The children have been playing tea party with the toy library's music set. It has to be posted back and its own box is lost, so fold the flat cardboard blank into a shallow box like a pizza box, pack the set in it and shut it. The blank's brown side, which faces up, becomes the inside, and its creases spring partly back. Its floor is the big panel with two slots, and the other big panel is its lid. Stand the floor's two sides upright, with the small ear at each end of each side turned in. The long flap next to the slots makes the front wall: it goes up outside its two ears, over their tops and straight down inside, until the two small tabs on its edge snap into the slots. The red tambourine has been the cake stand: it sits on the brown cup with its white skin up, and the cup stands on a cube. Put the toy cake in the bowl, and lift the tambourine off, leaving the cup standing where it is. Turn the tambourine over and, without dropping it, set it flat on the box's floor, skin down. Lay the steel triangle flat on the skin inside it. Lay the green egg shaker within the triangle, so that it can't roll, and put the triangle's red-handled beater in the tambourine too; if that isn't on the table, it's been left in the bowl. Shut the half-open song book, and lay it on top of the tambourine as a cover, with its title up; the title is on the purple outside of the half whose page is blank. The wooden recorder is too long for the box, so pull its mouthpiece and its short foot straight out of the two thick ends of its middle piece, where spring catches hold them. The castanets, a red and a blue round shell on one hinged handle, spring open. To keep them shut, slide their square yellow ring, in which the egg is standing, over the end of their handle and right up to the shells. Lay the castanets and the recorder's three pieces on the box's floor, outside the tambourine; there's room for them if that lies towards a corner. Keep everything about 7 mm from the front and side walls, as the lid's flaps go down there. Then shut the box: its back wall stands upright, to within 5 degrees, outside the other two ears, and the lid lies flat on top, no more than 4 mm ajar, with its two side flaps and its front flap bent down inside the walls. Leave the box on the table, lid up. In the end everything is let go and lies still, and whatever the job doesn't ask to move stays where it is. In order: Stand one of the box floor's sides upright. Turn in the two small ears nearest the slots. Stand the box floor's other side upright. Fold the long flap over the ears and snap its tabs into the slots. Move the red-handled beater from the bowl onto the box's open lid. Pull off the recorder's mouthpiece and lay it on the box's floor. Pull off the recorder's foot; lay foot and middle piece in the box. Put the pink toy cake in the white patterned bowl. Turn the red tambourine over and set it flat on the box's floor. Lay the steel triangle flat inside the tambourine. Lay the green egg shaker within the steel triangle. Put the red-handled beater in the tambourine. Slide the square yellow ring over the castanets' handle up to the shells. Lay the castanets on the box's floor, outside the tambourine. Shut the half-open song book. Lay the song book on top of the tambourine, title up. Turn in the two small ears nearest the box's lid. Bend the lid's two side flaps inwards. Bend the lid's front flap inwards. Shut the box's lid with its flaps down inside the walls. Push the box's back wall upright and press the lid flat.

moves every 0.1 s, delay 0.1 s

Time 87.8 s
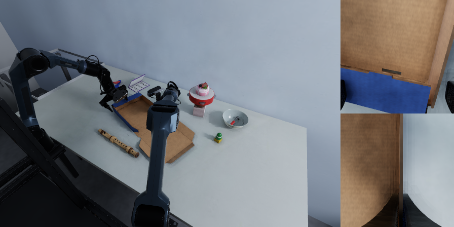C543 R482660433463582544576500564002 L429655436518597515433523429100

L498493510493486481500
L497494510493485481500
L496496510491484483500
L496497509491484486500
L498497508494489490500
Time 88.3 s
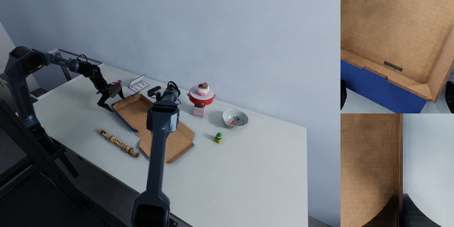C543 R482660433463582544577500564002 L426654439539592506457524413100

L498499506494490494500
L499500508493490496500
L499500508493490497500
L501501508491492502500
L502501508490494506500
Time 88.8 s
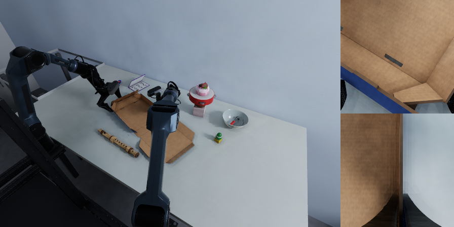C543 R482660433463582544577500564002 L424656439542591501468516407100

L503500508492496507500
L502500507495498507500
L503499506498499504500
L504497506
L505496506
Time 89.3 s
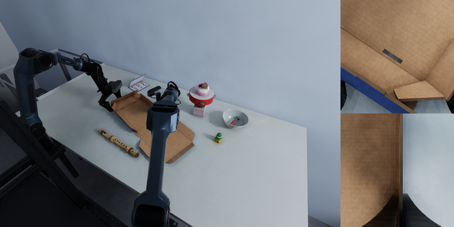C543 R482660433463582544577500564002 L423658440534594491471501404100

L505496506
L505495506503500499500
L504496506
L503497505
L502497503
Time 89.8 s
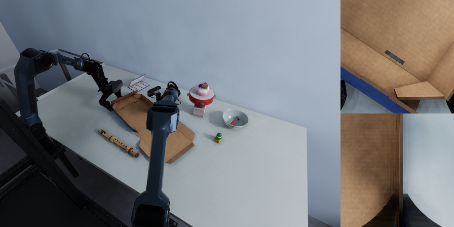C543 R482660433463582544577500564002 L424657441534594492471502404100

L501498502
L501499501
hold
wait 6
L502500501500501502500
L503500501499503504500
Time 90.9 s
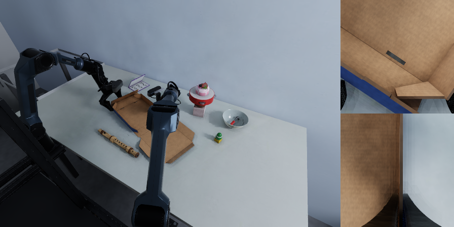C543 R482660433463582544577500564002 L424657441534594492471503404100

L505500500499507504500
L505501496499511504500
L507499494504514499500
L509498490508517496500
L510496487511518492500
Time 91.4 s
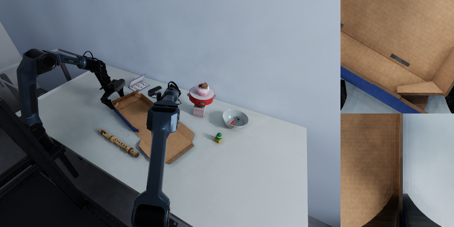C543 R483660433464582544577500563002 L427655443532595494460508409100

L511495484512517490500
L511496482511515492500
L511496481510512494500
L511500481507512502500
L510504481506514509500
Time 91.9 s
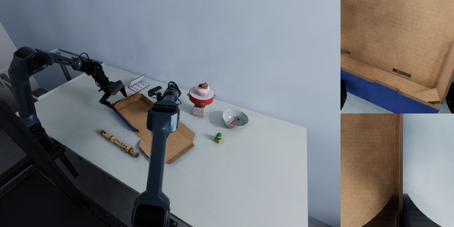C543 R483660433464582544577500563002 L431653439540591504445528421100

L508507483505514516500
L506508487506513520500
L503510489507511522500
L502512489508510522500
L499514492508508523500
